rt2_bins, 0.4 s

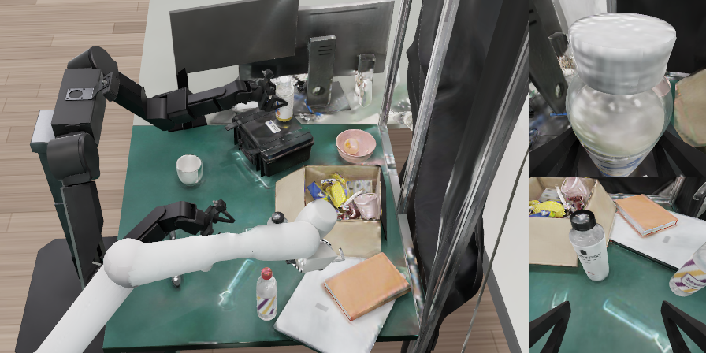R 437 -259 189, 85 0 -53, 1 -100 0, 90. L 631 315 243, 92 17 -34, 18 -98 -1, 63. Camera 484 -1545 1769, 3 69 -72, 100 -4 0

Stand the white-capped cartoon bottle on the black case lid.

0 128 128 128 128 128 128 24 128 128 120 128 128 128 178
